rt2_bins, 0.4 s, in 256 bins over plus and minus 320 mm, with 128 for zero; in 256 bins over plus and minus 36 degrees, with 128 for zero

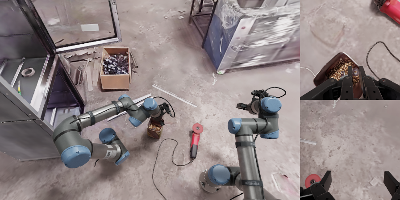R 379 -443 424, 48 -1 -88, -1 -100 1, 88. L 227 59 222, 21 -22 -95, -72 -69 0, 14. Camera -365 -62 1357, 54 19 -82, 33 -94 0

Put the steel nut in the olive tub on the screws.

0 128 128 128 128 128 128 0 135 136 99 130 129 130 255
